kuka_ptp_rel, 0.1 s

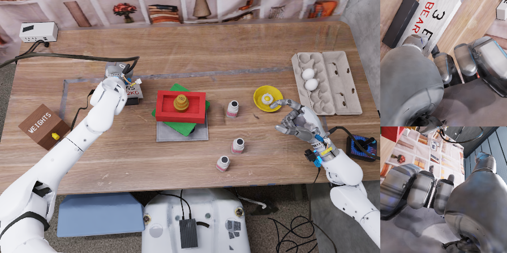R joints -76 -64 -18 -93 66 52 31, 420 -239 277, -3 99 16, -100 -4 7, 53, tips -56 -132 233, -52 -196 234, -19 -137 131, 1 -142 128, 18 -151 119. L joints 14 48 57 -99 60 18 -47, 653 255 99, 4 52 -85, 99 6 9, 4, tips -73 157 217, -74 170 218, -42 139 132, -21 145 131, -2 149 119. Camera 102 24 1036, 37 -2 -93, -6 -100 0

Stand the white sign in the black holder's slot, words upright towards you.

R: GRIP(56.4)
L: PTP_REL {A1 -0.03, A2 0.05, A3 -0.04, A4 -0.08, A5 -0.03, A6 -0.04, A7 -0.05}
L: GRIP(0.0)
